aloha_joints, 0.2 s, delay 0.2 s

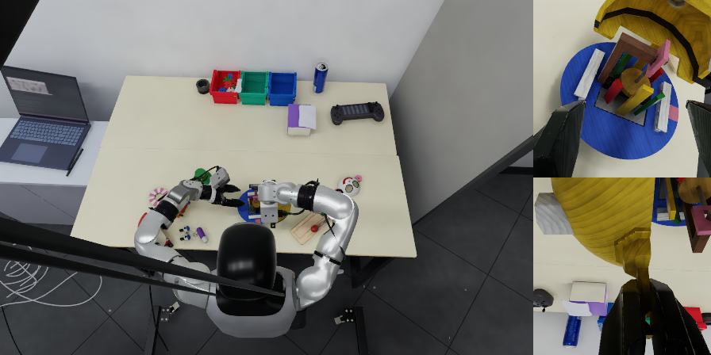R joints -114 -46 92 -11 -14 -10 70, 314 -34 171, 47 -2 -88, -1 100 -3, 6. L joints -64 62 -59 12 -71 31 -50, 313 70 119, 11 -86 -50, -87 -32 37, 64. Camera -110 -47 1058, 47 3 -88, 2 -100 -2
[-1.125, 1.084, -1.026, 0.203, -1.243, 0.542, -0.871, 0.77, -1.983, -0.808, 1.613, -0.189, -0.242, -0.174, 1.225, 0.08]

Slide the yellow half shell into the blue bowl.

[-1.125, 1.084, -1.026, 0.203, -1.243, 0.542, -0.871, 0.77, -1.973, -0.775, 1.619, -0.192, -0.267, -0.123, 1.220, 0.00]
